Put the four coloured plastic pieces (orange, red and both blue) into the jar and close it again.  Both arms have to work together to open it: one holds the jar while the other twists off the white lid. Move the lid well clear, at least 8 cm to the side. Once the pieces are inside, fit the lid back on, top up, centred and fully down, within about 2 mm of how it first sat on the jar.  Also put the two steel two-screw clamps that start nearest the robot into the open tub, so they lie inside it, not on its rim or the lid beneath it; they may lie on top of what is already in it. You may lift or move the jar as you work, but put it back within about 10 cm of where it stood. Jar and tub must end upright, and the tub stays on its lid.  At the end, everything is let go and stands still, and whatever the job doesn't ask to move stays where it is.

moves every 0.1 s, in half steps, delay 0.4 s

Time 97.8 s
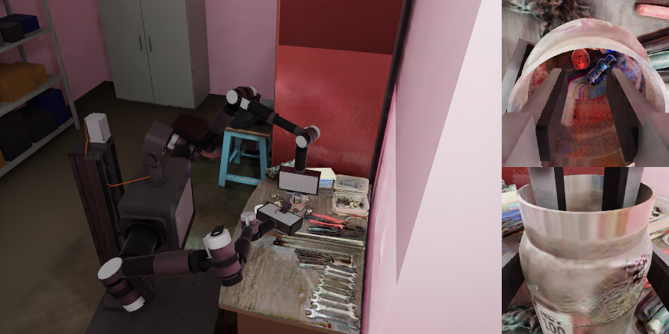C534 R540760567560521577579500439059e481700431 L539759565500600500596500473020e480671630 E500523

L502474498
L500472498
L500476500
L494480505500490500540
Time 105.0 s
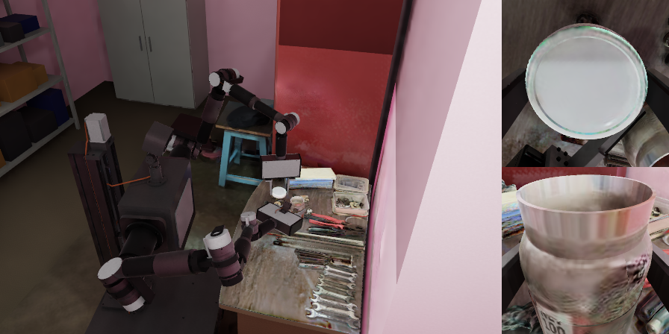C534 R540760567560521577579500439059e481700431 L523753579501600501600499509056e462657641 E500523

hold
hold
hold
hold
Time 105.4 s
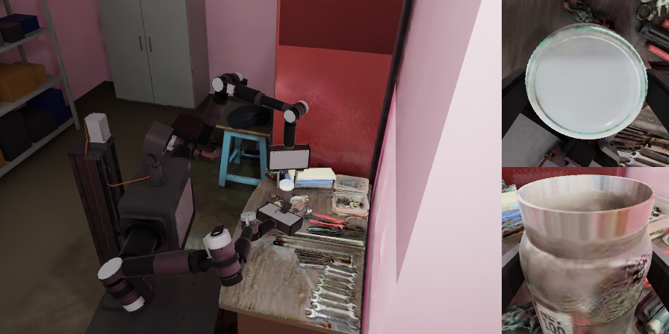C534 R540760567560521577579500439059e481700431 L529738572500600500600500508056e466660635 E500523

L509508493
L517514488
L519516486
L519516486
L519516488
L519516488
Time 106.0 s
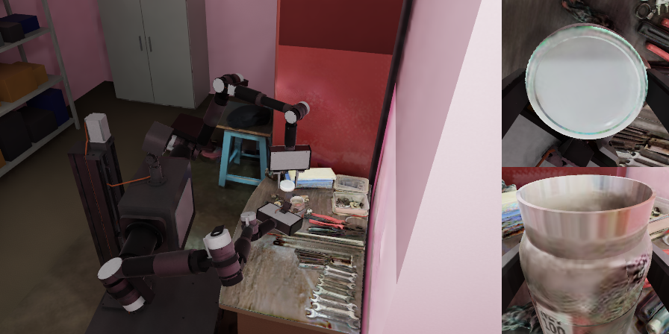C534 R540760567560521577579500439059e481700431 L530739571500600500600500508056e467661634 E500523

L519516486
L519516486
L521516488
L519516488
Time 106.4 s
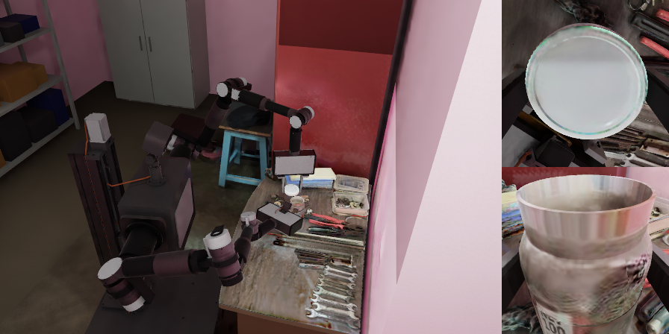C534 R540760567560521577579500439059e481700431 L534743569500600500600500508056e471664631 E500523

L511522493
L502528498e515508508
L500522500e513506513
L498520500
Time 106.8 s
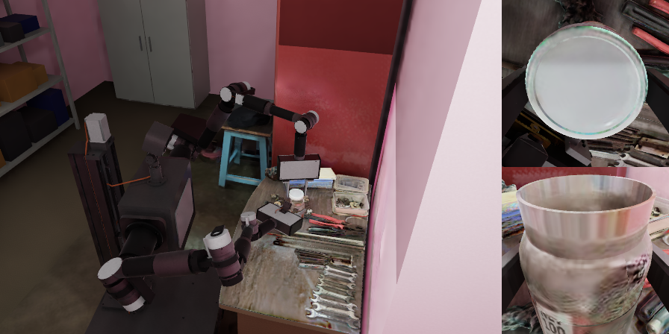C534 R540760567560521577579500439059e481700431 L539746566500600500600500508056e474667628 E500523

L500522500
L500522500
L500514500
L500506500500542500490
